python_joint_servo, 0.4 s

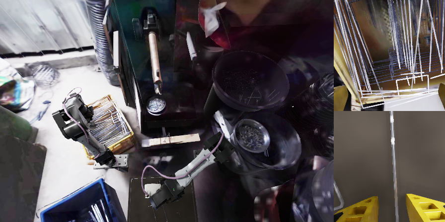R joints 123 100 65 -40 10 32, -178 8 426, 0 31 -95, 100 1 0, 29. L joints 28 104 67 -53 0 -78, 275 458 398, -2 -1 -100, 96 29 -2, 94. Camera -197 -32 1355, 47 -2 -88, -6 -100 -1
right.servo_j([2.155, 1.742, 1.137, -0.695, 0.172, 0.551])
right.gripper.move(0.029)
left.servo_j([0.496, 1.823, 1.164, -0.928, 0.005, -1.366])
left.gripper.move(0.094)

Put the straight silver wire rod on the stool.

right.servo_j([2.158, 1.543, 1.285, -1.058, 0.168, 0.561])
right.gripper.move(0.072)
